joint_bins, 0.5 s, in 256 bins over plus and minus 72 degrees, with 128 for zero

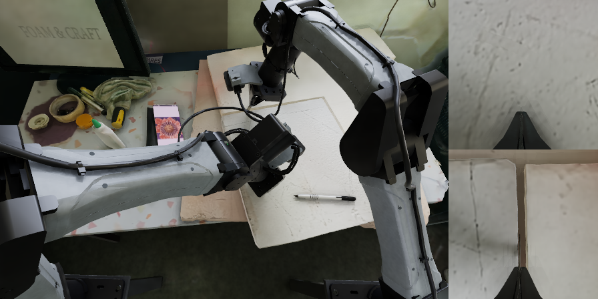R joints 23 145 140 -79 -16 -80, 448 -65 83, -3 30 -95, 97 23 4, 1. L joints -57 114 75 -19 -1 0, 266 -94 60, 30 -44 -85, -83 -56 0, 0. Camera 57 2 571, 46 1 -89, 2 -100 -1

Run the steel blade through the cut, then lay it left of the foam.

136 131 130 134 122 137 0 128 128 128 128 128 128 0
